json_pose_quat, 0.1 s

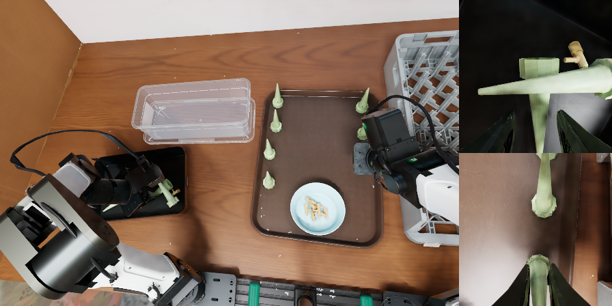R 324 -138 69, 51 4 -86, 6 -100 -1, 14. L 214 397 30, 26 -30 -92, -79 -62 -2, 32. Camera 40 24 754, 37 22 -91, 10 -98 -19
{"right": {"position": [0.324, -0.138, 0.069], "rotation": [0.013, -0.963, -0.026, -0.267], "gripper": 0.014}, "left": {"position": [0.214, 0.397, 0.030], "rotation": [0.078, 0.879, -0.431, 0.186], "gripper": 0.032}}

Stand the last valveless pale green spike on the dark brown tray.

{"right": {"position": [0.321, -0.137, 0.057], "rotation": [0.005, -0.967, -0.034, -0.253], "gripper": 0.000}, "left": {"position": [0.220, 0.387, 0.017], "rotation": [0.088, 0.884, -0.421, 0.184], "gripper": 0.033}}
